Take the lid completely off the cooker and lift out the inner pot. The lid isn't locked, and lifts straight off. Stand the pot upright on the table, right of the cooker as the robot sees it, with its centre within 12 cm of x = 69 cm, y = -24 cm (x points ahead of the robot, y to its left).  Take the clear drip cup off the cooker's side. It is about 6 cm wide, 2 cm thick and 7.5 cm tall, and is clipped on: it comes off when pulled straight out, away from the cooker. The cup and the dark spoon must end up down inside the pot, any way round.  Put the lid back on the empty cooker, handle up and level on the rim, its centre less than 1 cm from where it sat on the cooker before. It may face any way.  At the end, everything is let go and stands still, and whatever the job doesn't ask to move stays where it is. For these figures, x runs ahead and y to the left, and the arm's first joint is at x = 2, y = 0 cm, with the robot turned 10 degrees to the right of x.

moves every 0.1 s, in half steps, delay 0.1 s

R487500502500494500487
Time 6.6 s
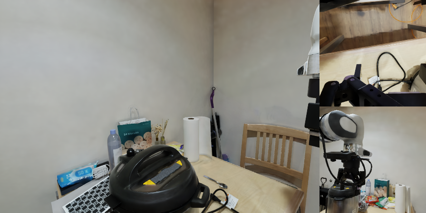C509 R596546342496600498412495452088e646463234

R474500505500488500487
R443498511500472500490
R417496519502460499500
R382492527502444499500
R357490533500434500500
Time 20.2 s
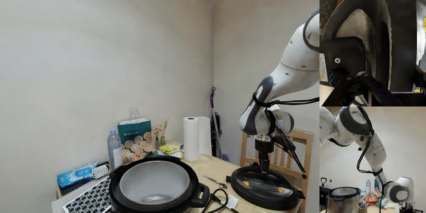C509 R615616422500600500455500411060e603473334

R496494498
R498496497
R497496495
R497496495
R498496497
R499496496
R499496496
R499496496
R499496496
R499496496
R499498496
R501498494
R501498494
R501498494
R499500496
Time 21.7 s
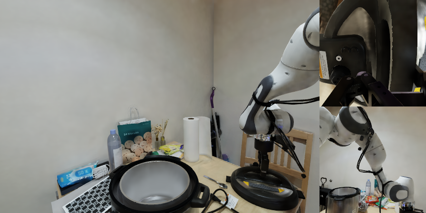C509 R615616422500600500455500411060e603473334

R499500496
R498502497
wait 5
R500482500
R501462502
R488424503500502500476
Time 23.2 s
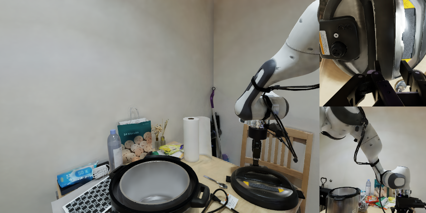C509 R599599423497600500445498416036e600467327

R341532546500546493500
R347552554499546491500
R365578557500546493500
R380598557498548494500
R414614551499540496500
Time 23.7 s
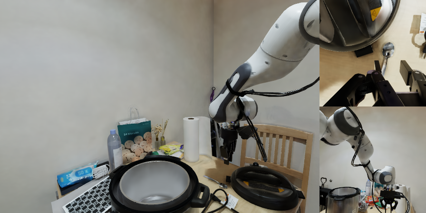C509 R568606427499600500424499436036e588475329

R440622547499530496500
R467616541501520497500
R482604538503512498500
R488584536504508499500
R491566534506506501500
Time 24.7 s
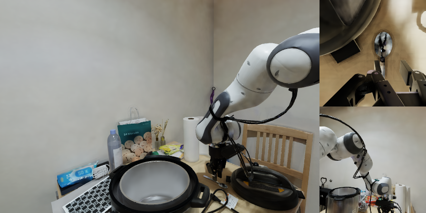C509 R563624429501600498418500443036e581490337

R496520524504504502500
R497520521
R498516516
R498510508
R498502504
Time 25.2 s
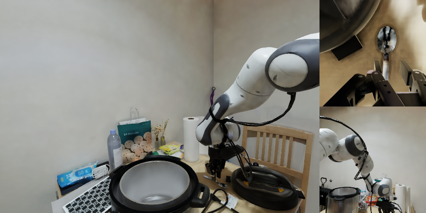C509 R563627432500600499417500444036e582492338

R497496499
R499494498
R501494497
R502496496
R502496496
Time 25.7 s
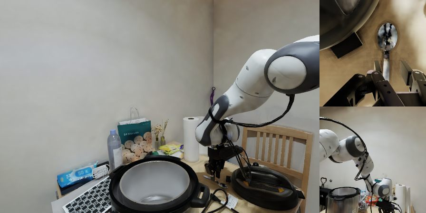C509 R562627433500600500417500444036e581493339

R502496496
R502496496
R502496496
R502496496
R502496496
R502496496
R504496495
R504496495
R503498493
R503500493
R503500493
R503500493
R502500496
hold
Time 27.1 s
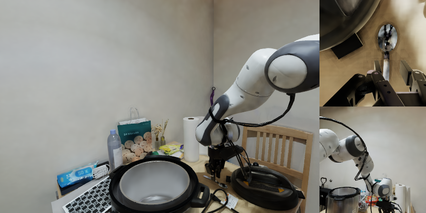C509 R562627432500600500417500444036e582492339

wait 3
R499508503
R499516503
R501522504
R501526504
R499528506
R498530508
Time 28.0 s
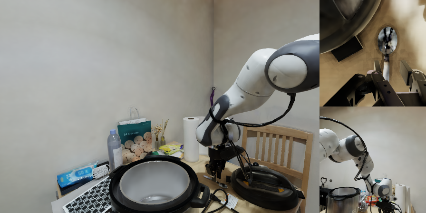C509 R563628432500600499417500444036e582493339

R497532509
R496532512
R495528515
R495524518
R494520520
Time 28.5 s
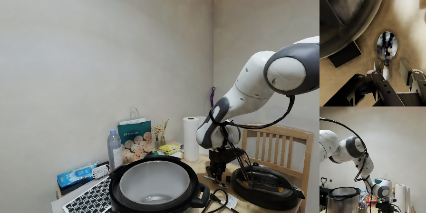C509 R563630430501600498417500444036e581494339

R494518520
R494516520
R495512518
R496508512503498501464
R497502507501498502464
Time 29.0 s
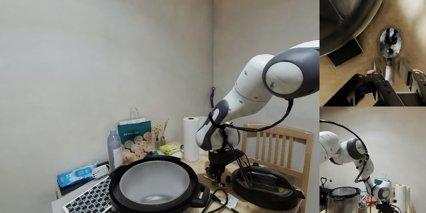C509 R563633433501600500417500444028e581496340

R497498502500498500468
R501500497500498500477
R501500497500498500486
R501500494500498500490
R501500494500498500491
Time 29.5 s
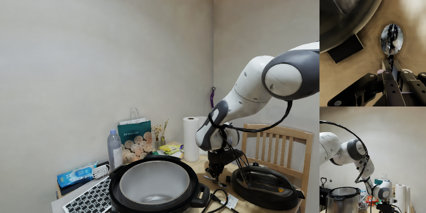C509 R562633433500600500417500444010e581496341

R501500494500498500491
R501500494
R502500496
R502500496
R502500496
R502500496
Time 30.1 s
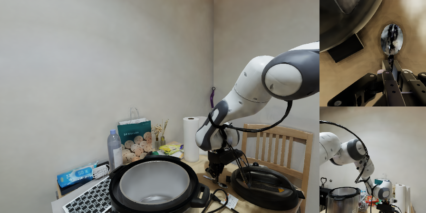C509 R562632433500600500418500443010e582493339

R502500496
R501500494
R501500494
R501500494
R501500494
R501500494
R501500494
R501480494
R501462494
R490422485498490501491
R476384475498478501491
R460346457497462499491
R450324437496450498491
R444316422495442496491
R444316415495438496491
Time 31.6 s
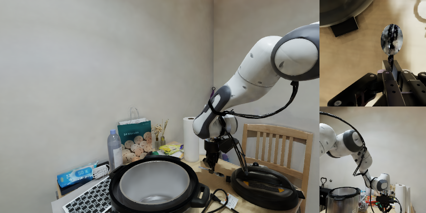C509 R554611431499600502433501426010e583483333

R450320413495436496491
R454324415495436496491
R454328415495436496491
R454332415495436496491
R444344410497432495491
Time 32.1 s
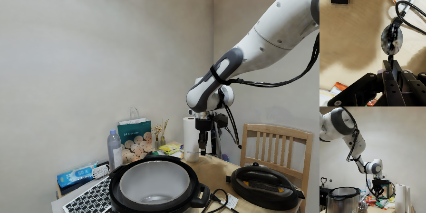C509 R540581419498600502468501405010e588467319

R435356404497430495491
R421380394498428494491
R412398388498428494491
R405426380498430494491
R401446378499432491491
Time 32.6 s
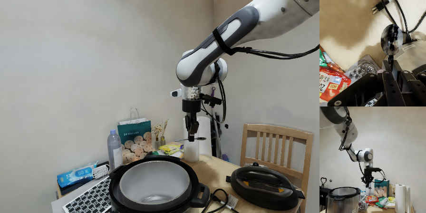C509 R521560400497600500514501401010e591459308

R400466379500436493491
R398478383500438493491
R397490386500436493491
R397496390502436492491
R407528405502440492491
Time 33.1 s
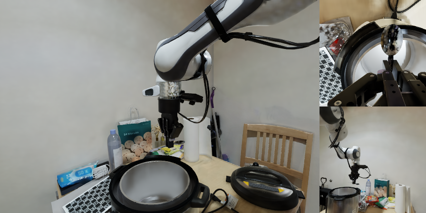C509 R498557376497600499554501416010e588458303

R413558421502446492491
R436606453501464494491
R454640485502480496491
R477662505503492498491
R494668516
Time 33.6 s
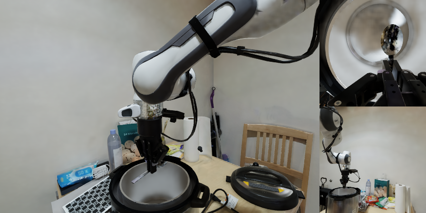C509 R485576363499600498572500431010e580463304

R498652516
R500634514
R498608516
R498592516
R498570516
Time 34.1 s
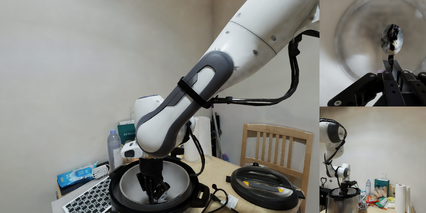C509 R486603362499600498573499431010e571472310

R496556517
R496540517
R495530518505502497491
R496516519505502497491
R494506520505502497491
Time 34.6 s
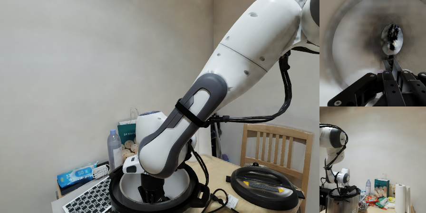C509 R486612362499600498573499432010e568477313

R493500522505504497491
R491496520505504497491
R491496520505504497519
R493498519505504497519
R495498515503504498517
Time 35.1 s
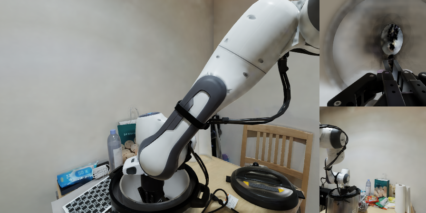C509 R485612363499600499573500432020e568477313

R498500508502504496508
hold
hold
R502500496
R503498498
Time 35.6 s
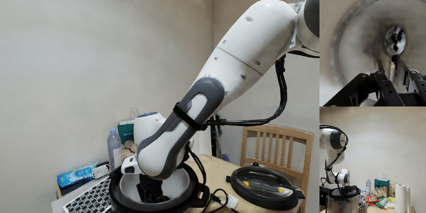C509 R485612365500600500572500430028e567478313

R504498499
hold
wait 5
R502482499
R502464499498498501500
R502424499497498502500
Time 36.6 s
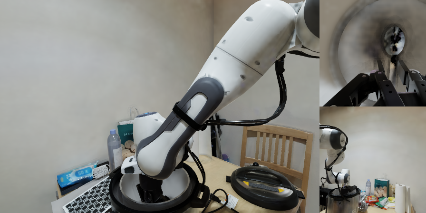C509 R485612365501600500572499430028e568477313

R502388499495496503500
R502348496493496504500
R503324493492494505500
R509316496490494507500
R513316498488492508500
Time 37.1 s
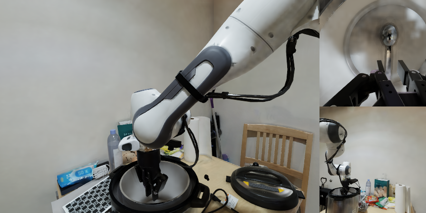C509 R485588367501600499572499430028e575470310

R527340523483490514540
R537366543478486517540
R551408572468484524540
R557442592462482530540
R559474605459480532537
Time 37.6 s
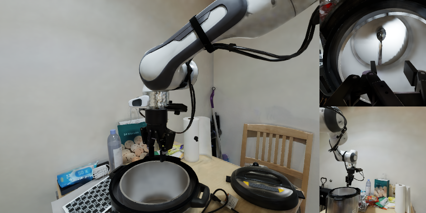C509 R495562378492598484576496435061e585464312

R556496612461480532529
R546510615462480534520
R538516616462480534512
R529534610460480538500
R524550606457478540500
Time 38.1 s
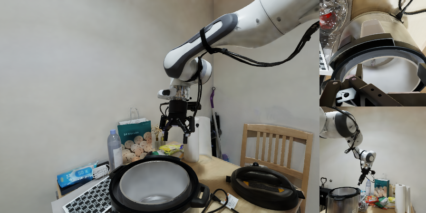C509 R510562396482591464581493442085e589472325

R505574578458480542500
R487592554460482541500
R470590527469484537500
R461580509476488532500
R459554503484490527500
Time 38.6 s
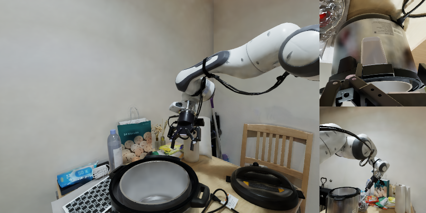C509 R514578404472577442587494451085e590492343

R463530502488492522500
R471508507493494519500
R477494508496498517500
R480490510498498516500
R483490506498498516500
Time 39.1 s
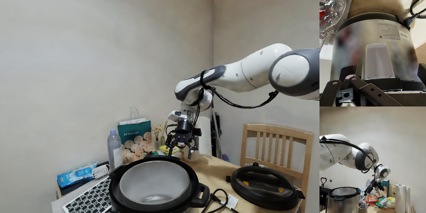C509 R512583404471573438588495453085e589502347

R484492505497498514500
R484494505497498514500
R488498503498500511500
R492500503500500507500
R496500501
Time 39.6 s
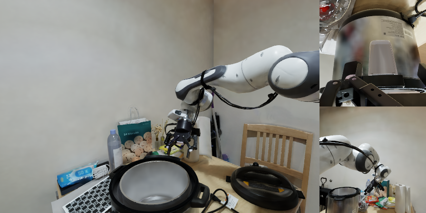C509 R510582404467570437589499454085e589503348

hold
hold
hold
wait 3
R492514491502502499495
R484526482502502499495
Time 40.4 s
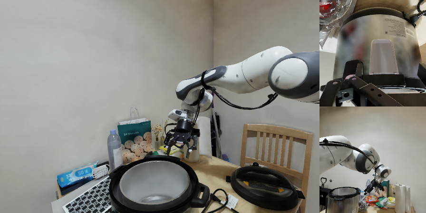C509 R509583404467570437589500454082e589503348

R479538471
R477544460
R479544457
R483540456
R489532462
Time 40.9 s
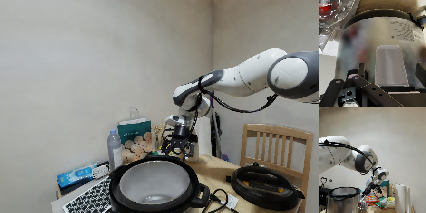C509 R504590400467570437588500453080e588503347

R494522466
R500510474
R504502481
R507496486
R507496488
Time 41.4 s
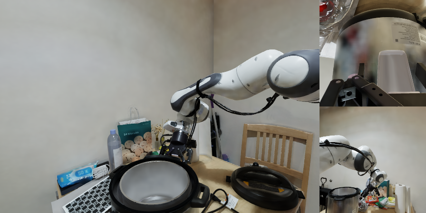C509 R503593397466570437588500453080e587502346

R508496490502500499460
R508500490499500498460
R508500490497500499460
R507502496499500498460
R504504499500500500460
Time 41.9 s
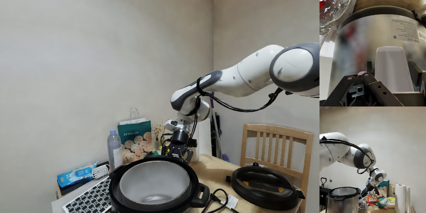C509 R504592395467571438588500453053e588499345

R501504502500500500460
R501504502500500500460
R501504502500500500460
R501504502
R501504502
R501504502
R501504502
R501504502
R501504502
R501504502
R501504502
R501504502
R501504502
R501504502
R501504502
R506504513
R512504526
R517504537
R523504550
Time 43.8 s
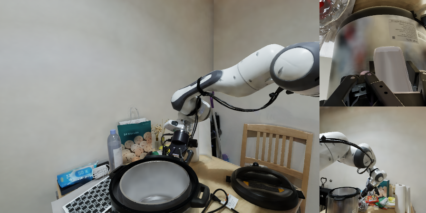C509 R504592396466570438588500453052e588500346

R528500561
R532496567
R521460551506500494490
R507424536512502490490
R499374520520504482490
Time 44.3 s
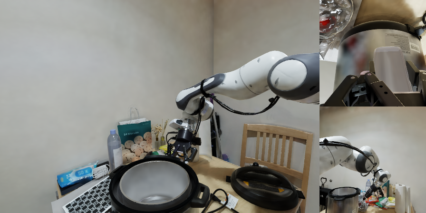C509 R510592406465572440587502451052e589501346

R495334508526508474490
R491314487533512467490
R491312465537516462490
R479350428539518460490
R471386397540520462490
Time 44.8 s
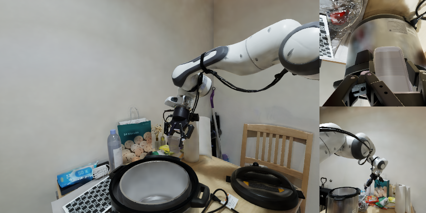C509 R507564407473586457585500447052e589485337

R465436370535518465490
R463468355533518469490
R466488353532518472490
R467496354530518473490
R469510360533518474490
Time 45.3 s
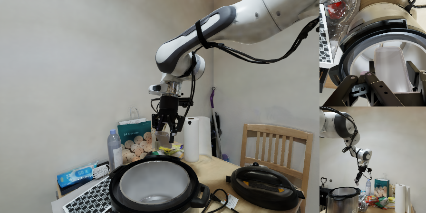C509 R496557384486596476580497441052e587466317

R467520369536520474490
R469556387532518479490
R473586403526516485490
R484618439521514491490
R494638468516514495490
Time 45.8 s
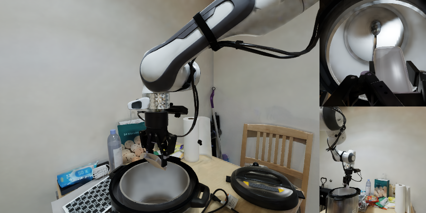C509 R491573363498600493576497435052e583462307

R495638492512512497490
R491632501511510498490
R486612504511508498490
R479596501511508498490
R477572501509508499490
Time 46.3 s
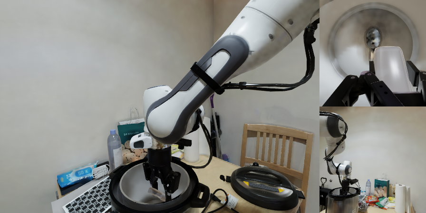C509 R493597362500600496574498433052e578467310

R476556499507508500490
R476538499507506500490
R475528502507506500490
R475512502506506501490
R473500503506506501490
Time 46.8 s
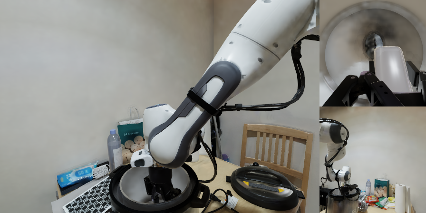C509 R493607362501600497574498432052e574472313

R473492503506506501490
R473488503506506501490
R472488501506506501514
R472488501506506501514
R475490502506504501514
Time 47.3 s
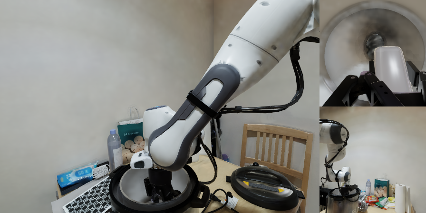C509 R492607362500600498573498432059e573472313

R482494502503504501508
R491498501
R498502504
R502504503
R504504502
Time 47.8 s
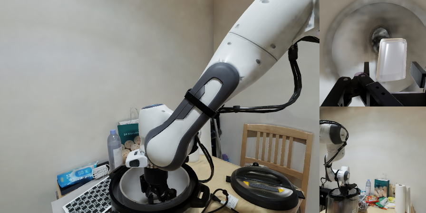C509 R489606362500600500572500430067e573472312

hold
hold
hold
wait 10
R502480499
R502462499
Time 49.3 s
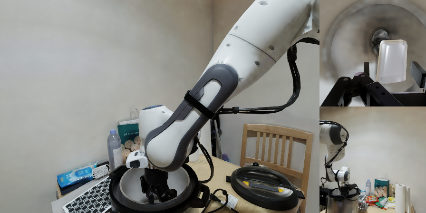C509 R490607363500600500571500430067e573472312

R501424497501498502460
R501390497502498503460
R501356494507498507460
R505334492510498512466
R520330480515498516475
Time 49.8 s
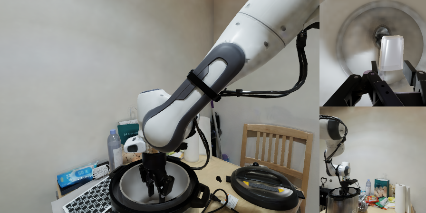C509 R487589365498600503572504430036e579465307

R540336462518500520485
R572382434519500521493
R595424412519500521500
R601472403516502521500
R603502405513504520500
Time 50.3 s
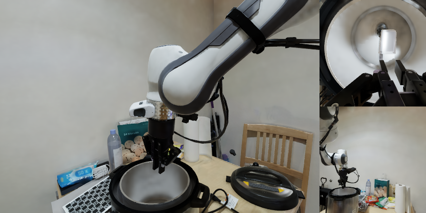C509 R495566357487598514572519433020e594453293

R590514418511504517500
R577516431510504515500
R558510446507504514500
R542504458506504513500
R526500474505504511500
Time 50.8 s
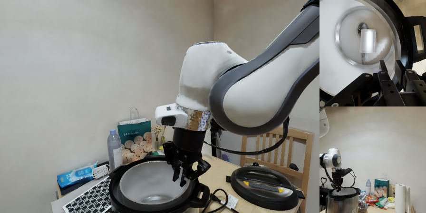C509 R508569346482597519571526434020e606448282

R514496481504504509500
R506496487503504508500
R501496490503504508500
R499498491503504508500
R500498493503502508500
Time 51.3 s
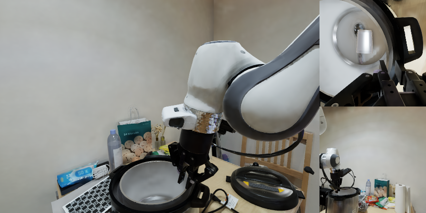C509 R509569345481596520570527434020e608448280

R502500492502502506500
R503498493
R502498496
hold
hold
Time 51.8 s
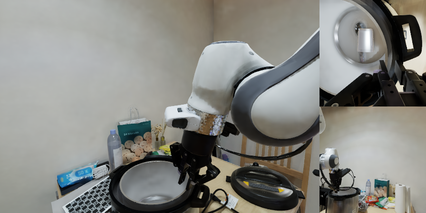C509 R509568344479595521569530434020e609447279

hold
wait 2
R495510503
R493518504
R492528505
R491534508
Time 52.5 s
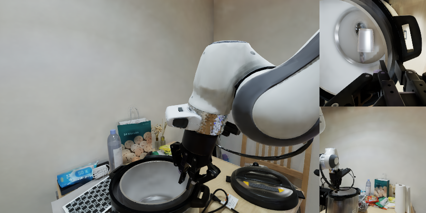C509 R509569344478595521569530434020e609448280

R489542512
R488546515
R487548516
R487548516
R487540516
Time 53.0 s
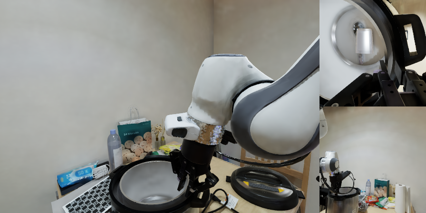C509 R508575344478595521568530433020e605448283

R490538514
R493534512
R497530509
R500526507498500494500
R500524507498498494500
